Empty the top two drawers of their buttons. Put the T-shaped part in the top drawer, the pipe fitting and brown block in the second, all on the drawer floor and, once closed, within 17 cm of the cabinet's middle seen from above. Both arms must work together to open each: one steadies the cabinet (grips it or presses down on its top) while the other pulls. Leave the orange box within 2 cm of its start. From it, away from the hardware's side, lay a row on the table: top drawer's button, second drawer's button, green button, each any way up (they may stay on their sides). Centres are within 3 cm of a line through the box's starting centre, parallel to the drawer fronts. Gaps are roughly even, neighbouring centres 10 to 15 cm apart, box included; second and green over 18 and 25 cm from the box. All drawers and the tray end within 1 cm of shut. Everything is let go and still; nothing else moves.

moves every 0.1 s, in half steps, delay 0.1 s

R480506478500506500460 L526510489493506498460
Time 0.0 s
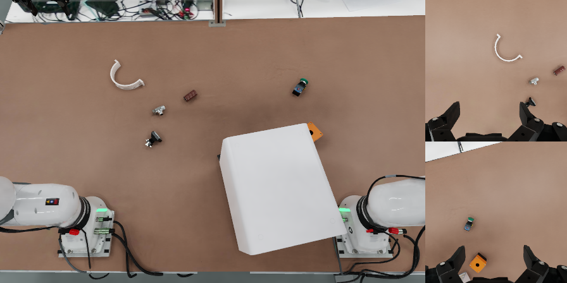C570 R640640410504600507597497477090e632594289 L377642405496600498600504501090e370594290

R460512457500514502460 L550520477488514493460
R457514453500514502460 L554522476488514493460
R447514437500516502460 L567526471485518489470
R442514426502518501460 L574528467482520488485
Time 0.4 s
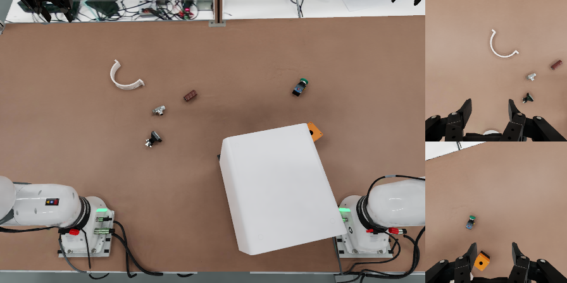C570 R636642407504600505596498473053e631594286 L382645403497600494600503497055e370594291

R437516417502522501460 L581532461480524487495
R452514432504516501468 L563524471485518489500
R451514430504516501482 L565524471485518489500
R451518428504518501493 L570526466484520487500
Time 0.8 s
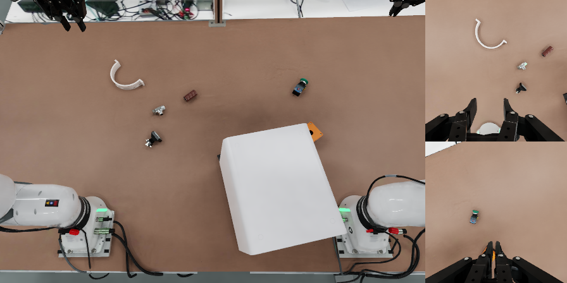C570 R627644398504600504593498464001e630592277 L393650398501599485599497488045e372594293

R440522420502522501500 L579528461482522488500
R453516436502516501500 L562522468487518489500
R450516432505518503500 L564524467485518489500
R447516431505520503500 L569524464484520487500
